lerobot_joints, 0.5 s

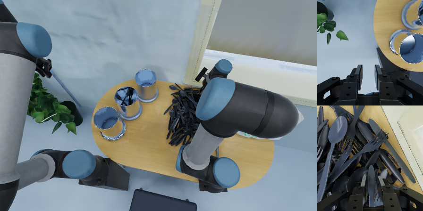R joints -197 -80 127 -141 -79 -74, 488 -270 72, 11 16 -98, 84 -54 1, 16. L joints -181 -113 94 -70 -90 10, 300 439 441, -2 0 -100, -18 -98 0, 20. Camera -109 -30 975, 48 2 -88, 5 -100 1
{"right_j1.pos": -197.1, "right_j2.pos": -79.9, "right_j3.pos": 127.1, "right_j4.pos": -140.6, "right_j5.pos": -79.4, "right_j6.pos": -73.8, "right_grip.pos": 19, "left_j1.pos": -180.8, "left_j2.pos": -113.3, "left_j3.pos": 94.5, "left_j4.pos": -69.9, "left_j5.pos": -90.1, "left_j6.pos": 9.7, "left_grip.pos": 23}

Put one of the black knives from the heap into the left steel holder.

{"right_j1.pos": -196.8, "right_j2.pos": -79.6, "right_j3.pos": 126.8, "right_j4.pos": -140.5, "right_j5.pos": -79.4, "right_j6.pos": -73.6, "right_grip.pos": 19, "left_j1.pos": -180.8, "left_j2.pos": -113.3, "left_j3.pos": 94.5, "left_j4.pos": -69.9, "left_j5.pos": -90.1, "left_j6.pos": 9.7, "left_grip.pos": 23}
